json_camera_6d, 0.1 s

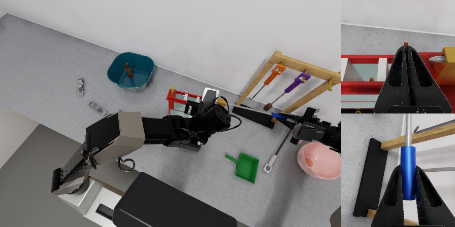R 389 11 568, -55 -39 74, 19 -92 -35, 15. L 129 -57 587, 26 -68 69, 96 25 -11, 4. Camera 727, 0 -42 -91
{"right": {"position": [0.389, 0.011, 0.568], "rotation": [-0.815, 0.052, -0.577, 0.189, -0.918, -0.349], "gripper": 0.015}, "left": {"position": [0.129, -0.057, 0.587], "rotation": [0.103, -0.692, -0.714, 0.961, 0.253, -0.107], "gripper": 0.004}}

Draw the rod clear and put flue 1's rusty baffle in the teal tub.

{"right": {"position": [0.390, 0.013, 0.571], "rotation": [-0.819, 0.051, -0.571, 0.189, -0.916, -0.353], "gripper": 0.000}, "left": {"position": [0.129, -0.068, 0.563], "rotation": [0.101, -0.693, -0.714, 0.960, 0.255, -0.112], "gripper": 0.000}}
